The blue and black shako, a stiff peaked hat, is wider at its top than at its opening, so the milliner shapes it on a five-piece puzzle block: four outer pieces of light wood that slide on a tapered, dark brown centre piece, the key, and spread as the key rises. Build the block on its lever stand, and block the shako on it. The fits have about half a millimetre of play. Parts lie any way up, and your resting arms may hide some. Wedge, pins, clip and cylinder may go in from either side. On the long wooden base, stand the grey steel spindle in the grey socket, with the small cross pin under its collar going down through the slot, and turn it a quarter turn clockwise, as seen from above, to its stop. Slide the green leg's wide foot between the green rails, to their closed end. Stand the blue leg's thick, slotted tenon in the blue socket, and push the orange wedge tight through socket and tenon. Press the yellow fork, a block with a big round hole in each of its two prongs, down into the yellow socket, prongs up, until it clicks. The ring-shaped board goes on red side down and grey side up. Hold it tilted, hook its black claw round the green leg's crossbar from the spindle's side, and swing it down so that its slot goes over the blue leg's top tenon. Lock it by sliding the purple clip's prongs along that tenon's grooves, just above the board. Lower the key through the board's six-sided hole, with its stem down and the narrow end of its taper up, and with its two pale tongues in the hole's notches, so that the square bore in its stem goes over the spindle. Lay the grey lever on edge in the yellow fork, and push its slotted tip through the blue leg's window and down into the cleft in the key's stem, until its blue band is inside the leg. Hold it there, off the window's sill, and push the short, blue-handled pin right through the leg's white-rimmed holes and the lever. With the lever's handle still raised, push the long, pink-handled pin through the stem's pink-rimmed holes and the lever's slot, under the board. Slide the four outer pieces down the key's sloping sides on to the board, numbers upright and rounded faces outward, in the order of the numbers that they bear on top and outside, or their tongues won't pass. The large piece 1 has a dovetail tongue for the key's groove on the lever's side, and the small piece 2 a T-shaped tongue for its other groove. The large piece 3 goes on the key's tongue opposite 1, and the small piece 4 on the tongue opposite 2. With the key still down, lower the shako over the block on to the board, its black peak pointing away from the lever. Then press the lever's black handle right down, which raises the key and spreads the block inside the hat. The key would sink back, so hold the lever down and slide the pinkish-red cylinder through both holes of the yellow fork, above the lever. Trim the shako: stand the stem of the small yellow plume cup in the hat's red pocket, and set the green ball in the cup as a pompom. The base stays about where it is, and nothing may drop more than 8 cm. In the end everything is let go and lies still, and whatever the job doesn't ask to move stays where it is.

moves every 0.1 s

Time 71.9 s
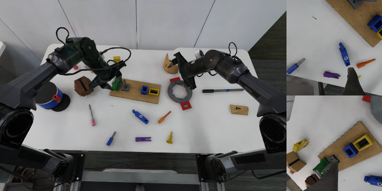C564 R537638342461586534549551429080 L475635324531595499578475557044

L525520470480487494500
L526524471479489495500
L527529470478491496500
L520522479484495498500
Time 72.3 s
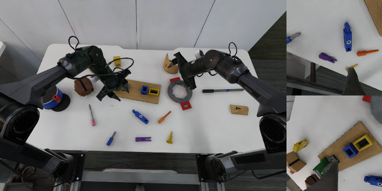C564 R538638342461586534549551429080 L482641315537592483569485571044

L519525483486496499500
L520530486486496499500
L520532487487496499500
L521535492490496499500
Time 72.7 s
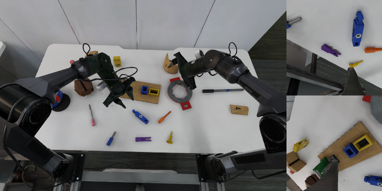C564 R538638342461586534549551429080 L487650311538588472566496575044

L520535498494497499500
L518533500496497499500
L514525501498498499500
L511521500
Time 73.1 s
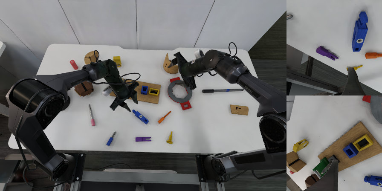C564 R538638342461586534549551429080 L491659311539587469563499578044

L509520500499500500500
L509519499
L508518499
L507515499
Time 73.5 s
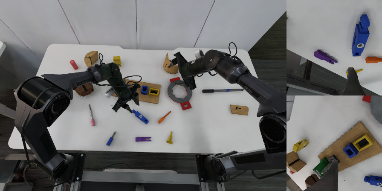C564 R538638342461586534549551429080 L492663310539587469563500578044

L506514499
L506513499
L507513499
L507513499
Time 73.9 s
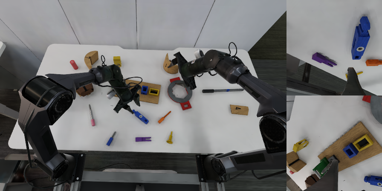C564 R538638342461586534549551429080 L493666310539587469563500578044

L506510499
L505507499
L504506499
L504505499
